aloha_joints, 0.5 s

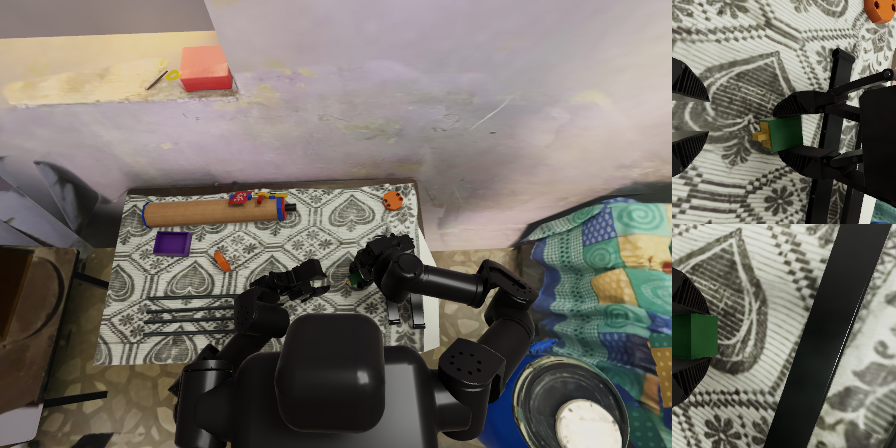R joints -47 -46 72 -130 -164 -51 -76, 308 -83 39, -12 26 -96, -91 -41 0, 34. L joints 1 25 -36 -140 -42 68 -74, 296 22 49, 16 -59 -79, -96 -27 1, 25. Camera 72 -13 1153, 35 -1 -94, -4 -100 -1
[0.018, 0.444, -0.634, -2.449, -0.738, 1.187, -1.300, 0.26, -0.814, -0.800, 1.249, -2.267, -2.869, -0.885, -1.329, 0.36]

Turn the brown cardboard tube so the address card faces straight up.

[-0.251, 0.634, -0.500, -2.325, -0.639, 1.135, -1.564, 1.00, -0.905, -0.820, 1.315, -2.161, -2.886, -0.453, -1.417, 0.19]
